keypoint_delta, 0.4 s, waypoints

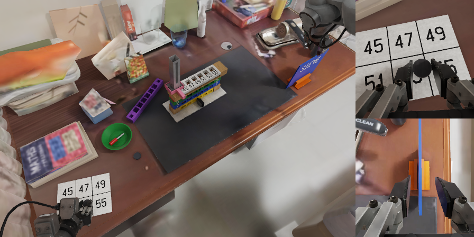R 514 619 668, 42 87 28, 55 0 -84, 35. L -303 775 152, -6 79 61, 100 1 9, 24. Camera 814, -1 86 52, 100 1 0

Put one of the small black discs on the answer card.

R500500500500500500500500500 L484508488474499499521500503
